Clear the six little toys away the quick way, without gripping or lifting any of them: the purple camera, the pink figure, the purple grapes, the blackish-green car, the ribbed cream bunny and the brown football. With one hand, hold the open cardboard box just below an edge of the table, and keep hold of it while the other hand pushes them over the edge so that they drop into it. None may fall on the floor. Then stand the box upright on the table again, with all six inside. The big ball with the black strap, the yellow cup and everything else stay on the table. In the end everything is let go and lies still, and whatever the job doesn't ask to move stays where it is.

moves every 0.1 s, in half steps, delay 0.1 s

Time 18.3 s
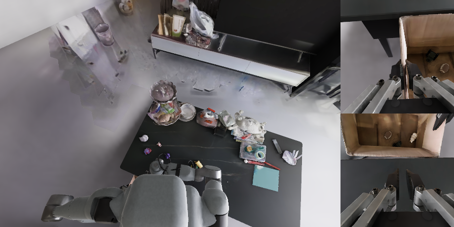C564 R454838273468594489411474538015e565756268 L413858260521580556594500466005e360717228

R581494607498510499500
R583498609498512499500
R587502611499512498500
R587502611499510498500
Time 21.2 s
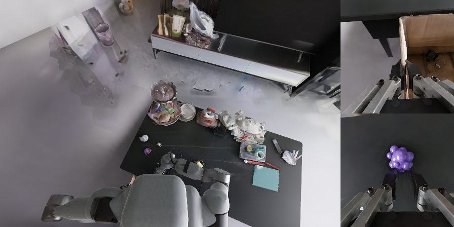C564 R467847282468594492419477554023e574756261 L413858260521580556594500466005e360717228

R433498387
R433498387
R459478428
R485458464
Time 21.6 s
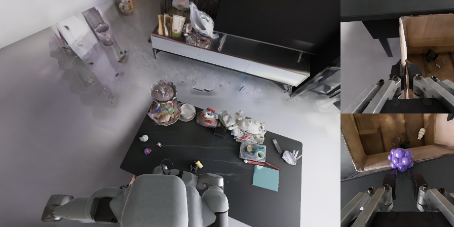C564 R454847263468594491419477554023e567760256 L413858260521580556594500466005e360717228

R503450526501494502500
R510452557503488503500
R522472604506490502500
R524486624504492501500
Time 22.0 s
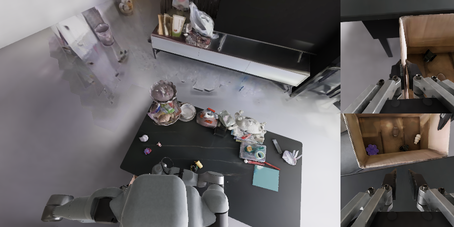C564 R455838267467594489416476549023e567759260 L413858260521580556594500466005e360717228

R535500639504494499500
R535504639504494499500
R535506637504494499500
R533504639504494499500
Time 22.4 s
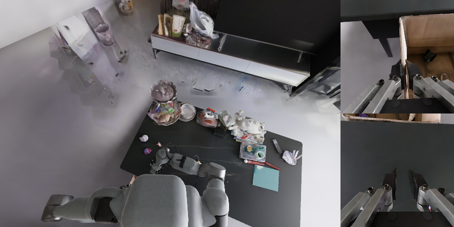C564 R459837289466593488414474543023e568754270 L413858260521580556594500466005e360717228

R529502637504494499500
R531502638504496499500
R531502636502496499500e477458566
R533502637502494499500e468456566
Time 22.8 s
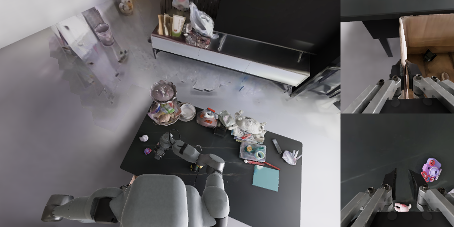C564 R466837318466593488411472537023e565748283 L413858260521580556594500466005e360717228

R534504635504494499500
R532506626502496499500
R526504597502498499500
R521502571502498499500
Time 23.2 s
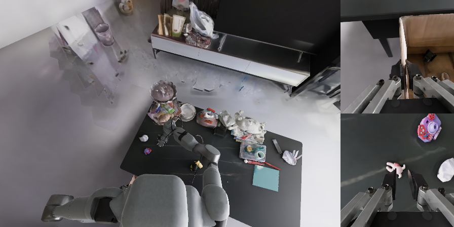C564 R471837343466593488410471531023e558740294 L413858260521580556594500466005e360717228

R513504533e485476525
R505502512e496484515
R504504501
R502504499
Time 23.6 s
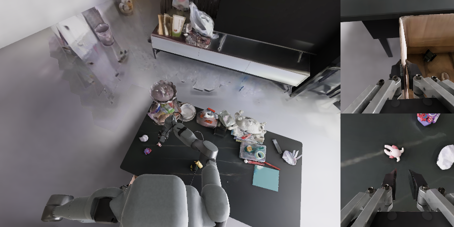C564 R473837350466593488409471530023e554736298 L413858260521580556594500466005e360717228

hold
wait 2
R501524498498502499496
R501548498
R503558490
